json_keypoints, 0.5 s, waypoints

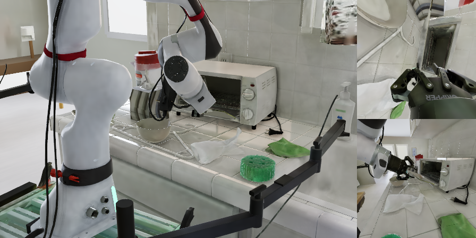R 544 -32 128, 83 19 -53, 51 14 85, 50. Camera -646 -658 529, 81 50 -32, 52 -85 -1
{"arm": {"points": [444.7, -54.2, 191.9, 526.0, -36.8, 98.6, 562.0, -27.1, 158.1]}}

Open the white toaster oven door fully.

{"arm": {"points": [455.1, -47.8, 161.6, 527.4, -33.5, 60.8, 569.1, -25.2, 116.0]}}
